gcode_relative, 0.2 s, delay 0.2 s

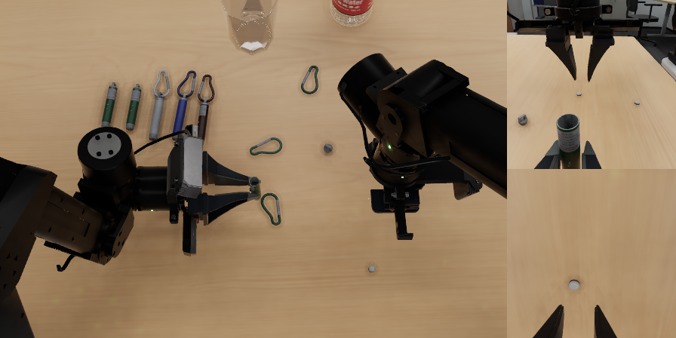R 266 -138 44, -2 -1 -100, -100 2 2, 17. L 265 40 75, 0 -100 -8, -100 0 0, 12. Camera 0 2 864, 35 4 -94, -2 -100 -5

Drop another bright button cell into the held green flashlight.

T1 G91 G1 X-0.8 Y-0.3 Z-6.8 A0.0 B0.0 C0.0 S17.1
T2 G91 G1 X0.0 Y0.0 Z0.0 A0.0 B0.0 C0.0 S0.0
